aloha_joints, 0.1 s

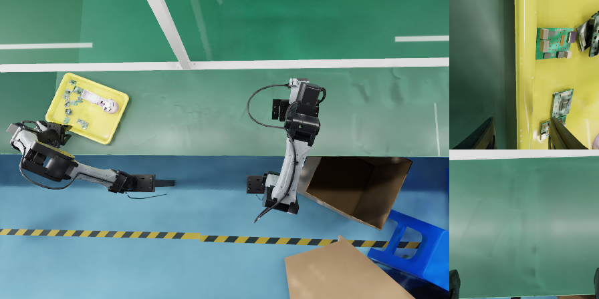R joints -13 76 97 -84 -6 -11, 269 -355 302, 48 -1 -88, -1 -100 1, 98. L joints 63 112 77 -53 25 -8, 228 596 38, 38 -17 -91, 86 -31 42, 40. Camera 4 -188 1258, 12 6 -99, 1 -100 -6
[1.091, 1.957, 1.339, -0.930, 0.432, -0.134, 0.41, -0.229, 1.321, 1.697, -1.462, -0.098, -0.195, 1.00]

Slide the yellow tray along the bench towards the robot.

[1.060, 1.972, 1.277, -0.812, 0.427, -0.168, 0.33, -0.229, 1.321, 1.697, -1.462, -0.098, -0.195, 1.00]
